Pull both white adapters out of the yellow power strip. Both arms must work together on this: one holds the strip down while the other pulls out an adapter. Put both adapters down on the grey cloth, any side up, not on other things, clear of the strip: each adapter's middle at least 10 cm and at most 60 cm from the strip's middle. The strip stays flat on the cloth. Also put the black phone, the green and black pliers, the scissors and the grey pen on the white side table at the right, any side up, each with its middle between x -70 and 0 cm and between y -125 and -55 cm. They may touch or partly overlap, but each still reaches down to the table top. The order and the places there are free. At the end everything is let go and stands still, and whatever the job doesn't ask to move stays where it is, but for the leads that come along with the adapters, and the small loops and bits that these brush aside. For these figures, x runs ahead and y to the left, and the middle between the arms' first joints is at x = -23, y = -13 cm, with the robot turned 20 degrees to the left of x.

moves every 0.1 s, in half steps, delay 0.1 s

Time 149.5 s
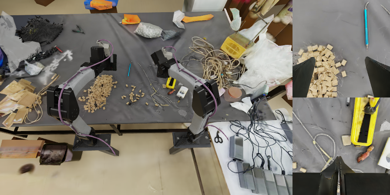C563 R528693389513579560598499480000 L439686405508559580599501489086

R500498496
R500498496
R500496496
R500496496
R498496498
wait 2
R507514523502506498521
R516528549502514496521
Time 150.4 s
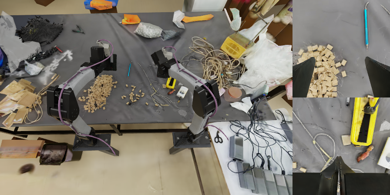C563 R528693389513579560598499480003 L439686405508559580599501489086

R521538560499518492515
R527548575497522490500
R532544585501526492500
R531536581501526494500
R533544577501526492500
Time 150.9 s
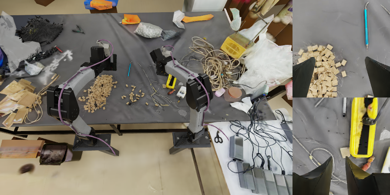C563 R531700399522579558596493472021 L439686405508559580599501489086

R534550571501526492500
R533554563499524492500
R529542545499520494500
R524538537502514498500
R522534532502510500500
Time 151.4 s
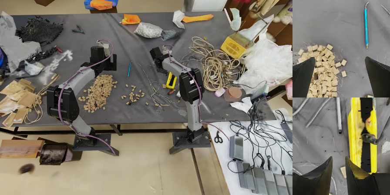C563 R534709409532578554592488462021 L439686405508559580599501489086

R520536534502508500500
R521540528500508500500
R519540526500506500500
R519536522
R520538518
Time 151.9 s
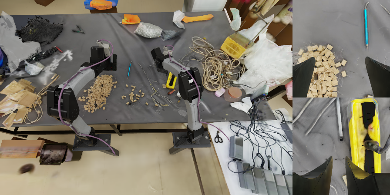C563 R535712413533577556591491460021 L439686405508559580599501489087

R520544514494504497500
R520548514494504497500
R520542514494502497500
R518532512
R515526510
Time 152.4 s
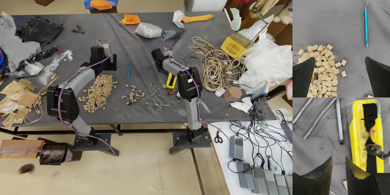C563 R536715414533577555591490459021 L439686405508559580599501489087

R513526511
R513526509
R513526511
R513526511
R513526511
R513526511
R513524511
R511518509
R505504509
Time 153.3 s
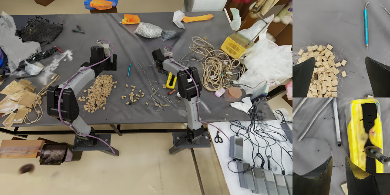C563 R538718414535577553590488459021 L439686405508559580599501489087

R499496508
R499496508
R499496508
R499496508
R499496508
R499496508
R499498506
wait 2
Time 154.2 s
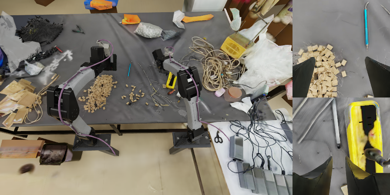C563 R538718415535577553590488458021 L439686405508559580599501489087

hold
R502516504500502502500
R505530506500506502500
R508542503498506500500
R508546501498506500500
R508542501
R510538499
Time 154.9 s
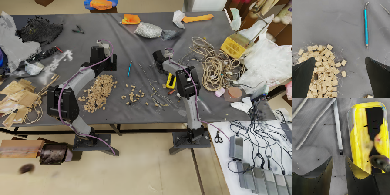C563 R539723418535577554590489457021 L439686405508559580599501489087

R509532491
R511536487494504499500
R511536487494502499500
R511538489494502499500
R510534485494502499500
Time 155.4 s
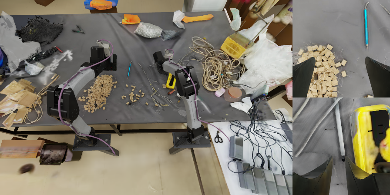C563 R539726420535576555589491456021 L439686405508559580599501489087

R508534483494502499500
R508534483494502499500
R510540483492502497500
R512542481492502497500
R512542479492500497500
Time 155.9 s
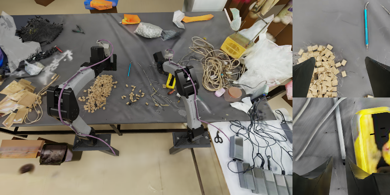C563 R539727421535575556589492456021 L439686405508559580599501489087

R511542477490500497500
R513542472487500495500
R513544472487500495500
R513542472487500495500
R513542472487502495500
R513542470487502495500
R511542473488502497500
R511542473487500495500
R511542473487500495500
R513542472487500495500
R511542473488502497500
R511542473488502497500
R511542473487502495500
R513542472487500495500
R513542472487500495500
R511542473487502495500
R511542473488502497500
R513542472488502497500
R511542473487500495500
R511542473487500495500
R513542472487500495500
R511542473488502497500
R513542472488502497500
R511542473487502495500
R515532474487500495506
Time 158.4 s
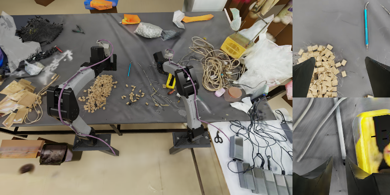C563 R539727422534575557589493456021 L439686405508559580599501489087

R519522476487500495506
R518528478488502497500
R514532480490500497500
R506532481490500497500
R504528479492500499500
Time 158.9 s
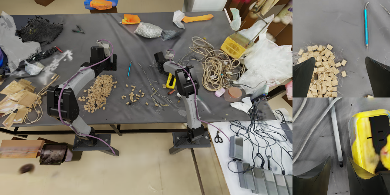C563 R541728422535575555589491455026 L439686405508559580599501489087

R504528481492500499500
R504528479490500499500
R504528479490500499500
R504528481492500499500
R504528481492498499500
R504528479490498497500
R504528479490500497500
R504528479490500499500
R504528479492500499500
R504528479490500497500
R504528479490500497500
R504528479492500497500
R504528479490500497500
R504528479490500497500
R504528479490500497500
R504528479490500497500
R504528479492500497500
R504528479492500497500
R504528479490500497500
R504528479490500497500
R504528479492500497500
R504528479492500497500
R504528479490500497500
R504528479490500497500
R504528479492500497474
R504528479492500497474
R504526479490500497490
R504526479490500497495
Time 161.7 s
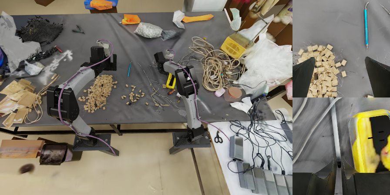C563 R541728422535575556589492455006 L439686405508559580599501489087

R504526479492500499495
R504526479492500499495
R504526479490500497495
R504526479490500497495
R504526479492498497495
R504526479492500497495
R504526479490500497495
R504526479490500499495
R504526479492500499495
R504526479492500499495
R504526479490500497495
R504526479490500497495
R504526479492500499495
R504526479492500499495
R504526479490500497495
R504526479490500497495
R504526479492500497495
R504526479492500499495
R504526479490500497495
R504526479490500497495
R504526479492500499495
R504526479492500499495
R504526479490500497495
R504526479490500497495
R504526479492500497495
R504526479492500499495
R504526479490500497495
R494510485490500499495
R485494492490500499495
R471492475490506503495
R459492462495510509495
R449490443494514515495
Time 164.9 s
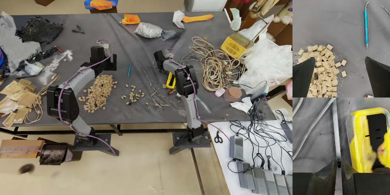C563 R541728420537578551588488454006 L439686405508559580599501489087

R440482430492516521495
R439466423491520529495
R438456417490524537495
R445452428494524539495
R453456439496522535495
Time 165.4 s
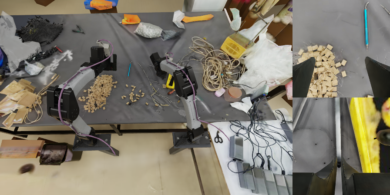C563 R534727408533586540584493446006 L439686405508559580599501489087

R461460442495518531495
R465466440493516529495
R474450431502498516495
R481434422510482503495
R486410427519470492495
